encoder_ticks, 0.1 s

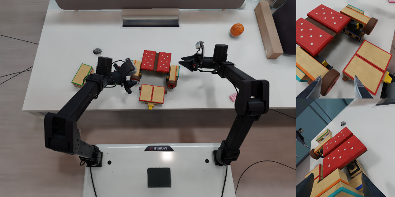R joints 2 117 77 1 -67 -2, 471 -133 125, 27 93 -25, 72 -37 -58, 72. L joints -13 90 61 -21 38 36, 368 113 134, 34 -72 -61, -89 -45 3, 49. Camera -42 57 907, 36 -1 -93, -1 -100 1
2068,3380,2923,2059,1286,2030,72,1901,3073,2746,1814,2486,2461,49

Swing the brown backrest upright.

2069,3419,2922,2204,1256,2246,71,1811,2970,2645,1907,2323,2276,49
